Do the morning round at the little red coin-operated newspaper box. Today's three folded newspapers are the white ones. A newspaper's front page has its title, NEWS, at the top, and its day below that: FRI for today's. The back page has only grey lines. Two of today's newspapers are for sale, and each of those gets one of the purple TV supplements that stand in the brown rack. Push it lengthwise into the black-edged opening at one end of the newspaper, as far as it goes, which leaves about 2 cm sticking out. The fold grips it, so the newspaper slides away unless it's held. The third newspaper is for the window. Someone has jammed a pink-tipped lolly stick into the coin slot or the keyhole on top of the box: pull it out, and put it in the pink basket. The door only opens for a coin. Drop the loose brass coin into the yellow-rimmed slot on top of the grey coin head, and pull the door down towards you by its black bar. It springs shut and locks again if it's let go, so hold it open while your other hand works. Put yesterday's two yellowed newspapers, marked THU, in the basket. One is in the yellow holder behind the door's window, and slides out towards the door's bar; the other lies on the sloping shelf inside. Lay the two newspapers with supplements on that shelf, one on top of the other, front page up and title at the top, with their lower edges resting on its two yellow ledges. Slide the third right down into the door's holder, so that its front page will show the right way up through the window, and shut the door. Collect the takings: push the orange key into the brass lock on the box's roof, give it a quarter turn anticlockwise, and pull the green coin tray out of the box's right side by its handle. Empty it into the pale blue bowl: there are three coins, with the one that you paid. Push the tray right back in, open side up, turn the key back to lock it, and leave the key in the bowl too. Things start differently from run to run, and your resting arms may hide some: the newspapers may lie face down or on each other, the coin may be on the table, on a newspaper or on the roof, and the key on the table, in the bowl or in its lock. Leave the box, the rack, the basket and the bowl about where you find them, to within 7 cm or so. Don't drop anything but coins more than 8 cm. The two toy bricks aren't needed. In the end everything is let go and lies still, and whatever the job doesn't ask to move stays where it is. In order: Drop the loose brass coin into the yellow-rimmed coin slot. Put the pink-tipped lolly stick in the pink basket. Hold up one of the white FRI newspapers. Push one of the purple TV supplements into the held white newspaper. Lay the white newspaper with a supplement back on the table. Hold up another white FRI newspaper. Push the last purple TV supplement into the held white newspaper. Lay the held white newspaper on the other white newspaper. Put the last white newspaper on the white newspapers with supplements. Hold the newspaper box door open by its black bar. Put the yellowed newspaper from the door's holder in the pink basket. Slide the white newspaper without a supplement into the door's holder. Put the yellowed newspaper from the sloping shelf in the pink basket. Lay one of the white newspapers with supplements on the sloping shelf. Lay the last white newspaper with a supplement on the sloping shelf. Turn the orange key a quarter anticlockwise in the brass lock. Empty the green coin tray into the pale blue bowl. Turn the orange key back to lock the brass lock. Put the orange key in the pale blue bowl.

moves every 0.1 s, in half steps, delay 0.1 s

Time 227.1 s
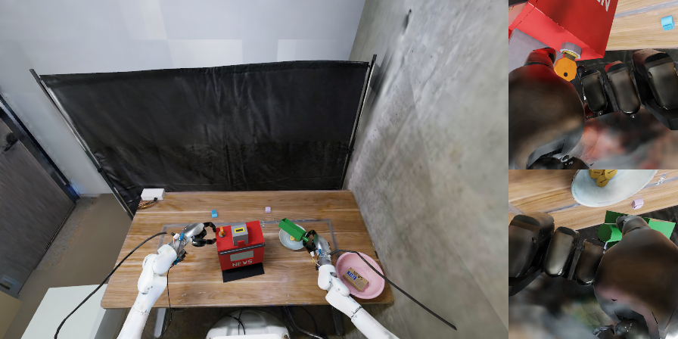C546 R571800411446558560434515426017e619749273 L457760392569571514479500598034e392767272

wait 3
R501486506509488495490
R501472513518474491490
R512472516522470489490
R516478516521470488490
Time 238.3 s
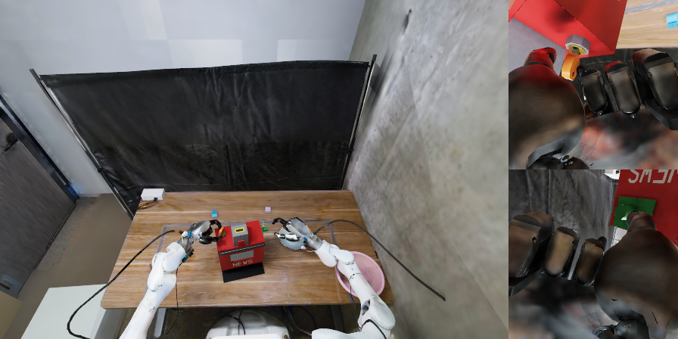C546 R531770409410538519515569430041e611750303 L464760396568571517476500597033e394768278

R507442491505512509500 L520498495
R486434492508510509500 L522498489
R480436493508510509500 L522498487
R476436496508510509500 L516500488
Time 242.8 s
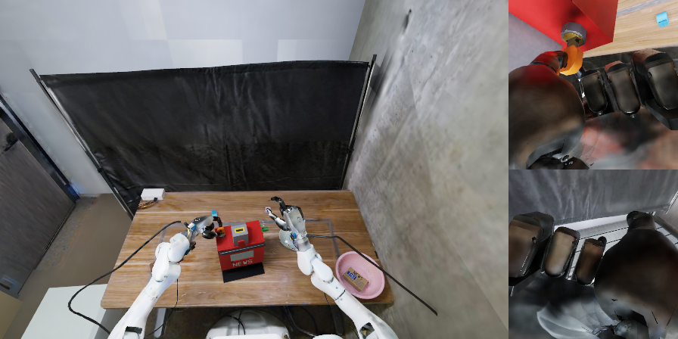C546 R521715404420498560466585459041e612757289 L464755399559580513477501597009e391761290

L503418505504500495494
L503416510505500492494
L510422517507500477494
L519424524510500466494
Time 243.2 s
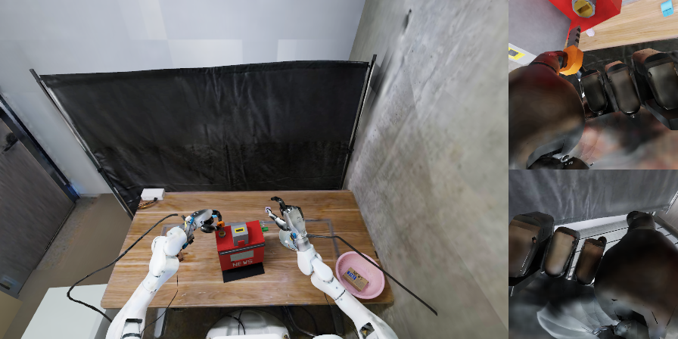C546 R521715404420498560466585459041e612757289 L467741400565575513479501598009e393760296

L529440522510496462494
L539452519507494461494
L554462512507492461494
L558466512508490463494
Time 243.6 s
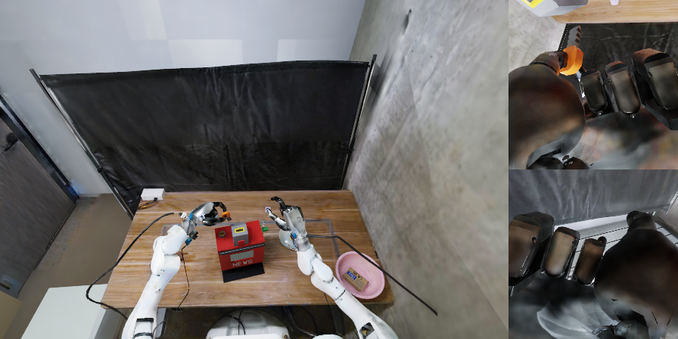C546 R521715404420498560466585459041e612757289 L473731404580557519476501597009e402766297

L567472507506490464494e569544491
L569476506504490465494e573542489
L570478505504490465494
L571478506503488466494
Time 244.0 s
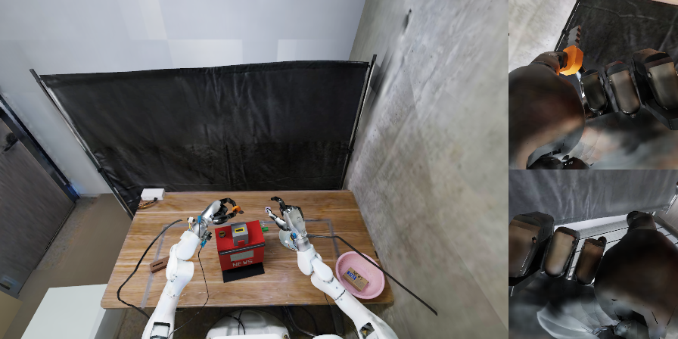C546 R521715404420498560466585459041e612757289 L485725407590533529468503595009e417775296

L568478508502486464494
L568476508502486464494
L544490504498492478494
L538492505499494482494
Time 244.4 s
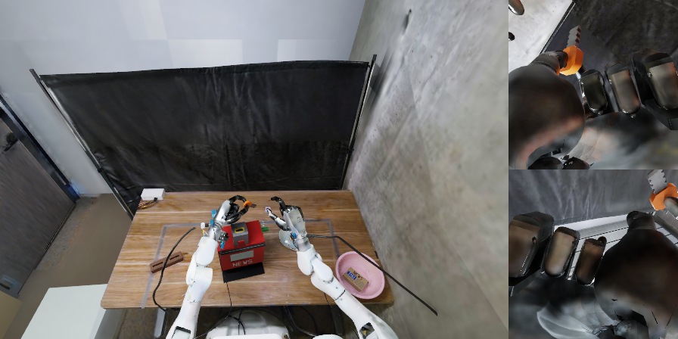C546 R521715404420498560466585459041e612757289 L497720409592511538461510591009e436781293

L529484513499490479494
L536484509499492479494
L522490506499494487494
L526482512499492479494
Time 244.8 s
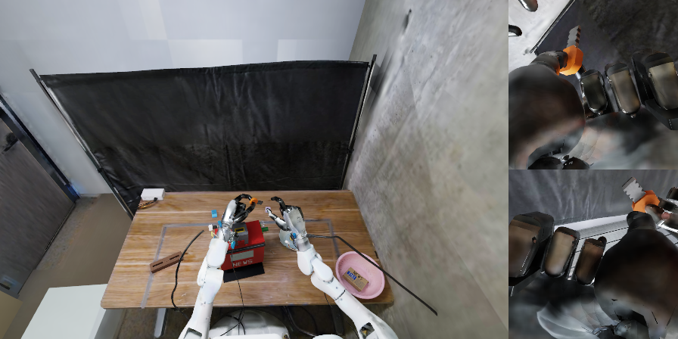C546 R521715404420498560466585459041e612757289 L503717410590500544457516589009e447782291

L534472522499486471494
L531484512498492480494
L517498501499498494494e510498501
Le493500504
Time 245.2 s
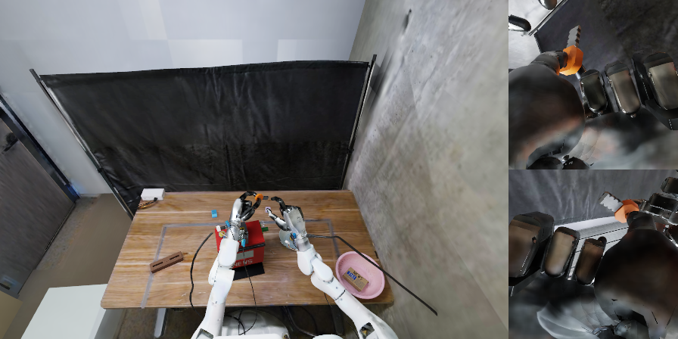C546 R521715404420498560466585459041e612757289 L508714413586488549454523586009e457781289

hold
L498496501
L498496501
L498496501
hold
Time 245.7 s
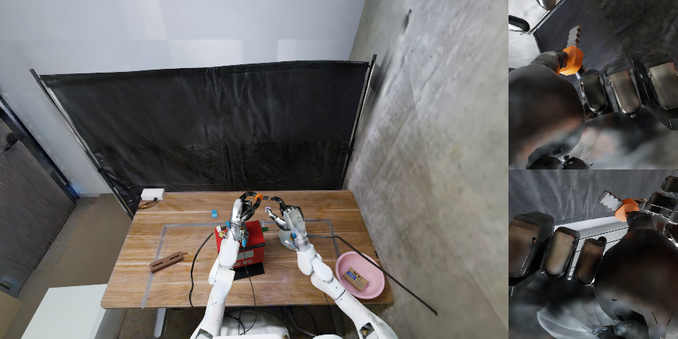C546 R521715404420498560466585459041e612757289 L508714413586488550454523586009e457781290

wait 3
R481500516501502497500
R467502527502504496500
R469498518
R473498516501500497500
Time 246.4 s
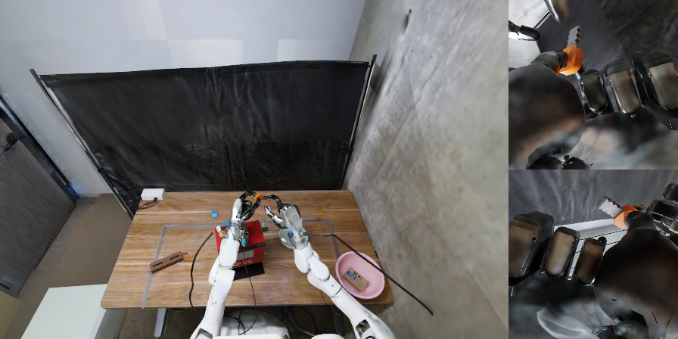C546 R517715407422498562467586461041e609759293 L508714413586488550454522586009e457781290

R474498518
R475498517502502499500
R479500512
R482500509
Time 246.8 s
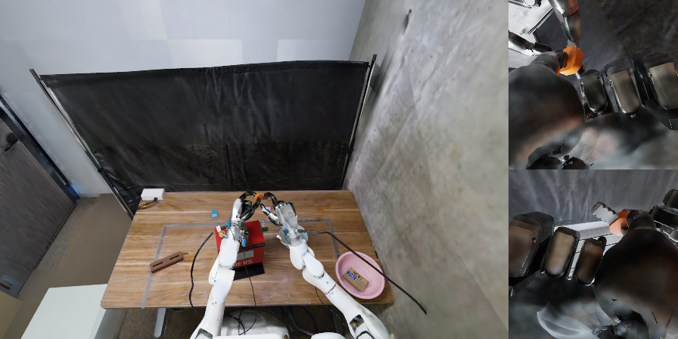C546 R514715410422499563468587462041e606761296 L508714413586488550454522586009e457781290

R485500509
R486498508
R485500509
R485500509
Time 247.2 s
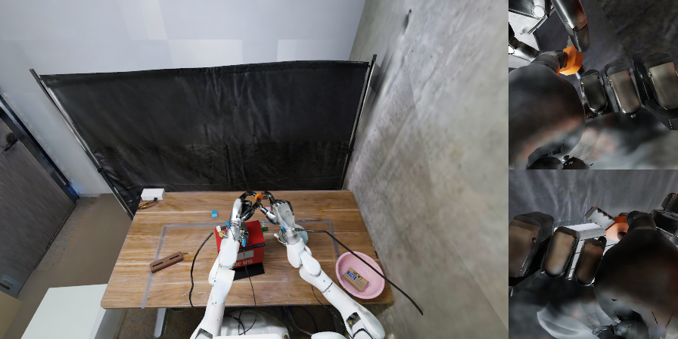C546 R511715412422499563468587462041e604762298 L508714413586488550454522586009e457781290

R490500506
R495498503
hold
hold
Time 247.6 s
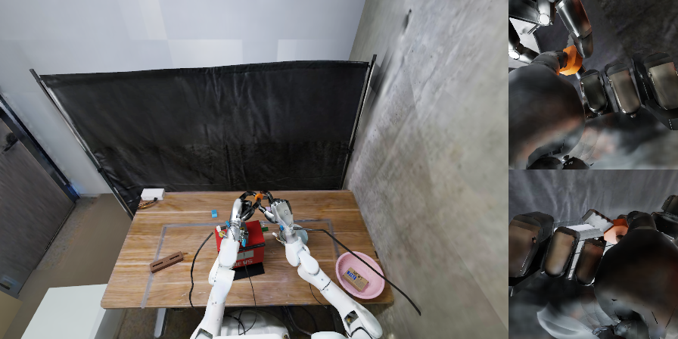C546 R510715413422499563468587462041e603763300 L508714413586488550454522586009e457781290

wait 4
R499500498500500500460
R500502500500500500460
R500500500500500500471
R500500500500500500471
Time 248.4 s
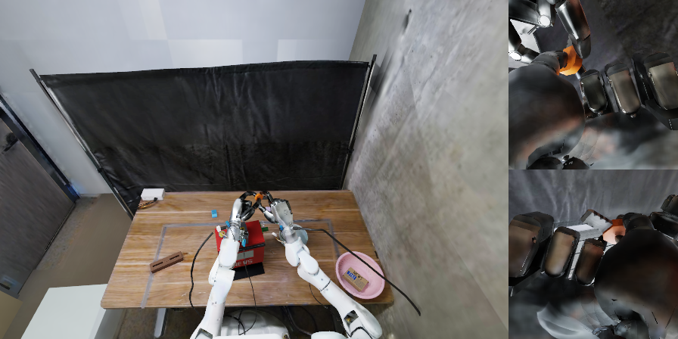C546 R509715413422499563468587462032e603763300 L508714413586488550454522586009e457781290

R500500500500500500471
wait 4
L500500500500500500518
L500500500500500500518
L500500500500500500511
hold
hold
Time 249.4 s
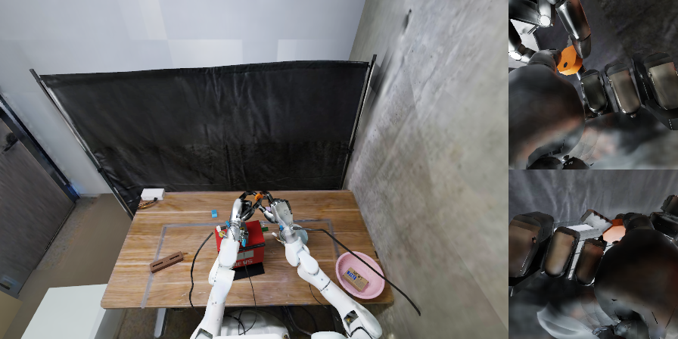C546 R509715413422499563468587462032e603763300 L508714413586488550454522586021e456781290

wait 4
L483504491
L468506482
R515526502492498495490 L456510477
R529550506485498490490 L455514476
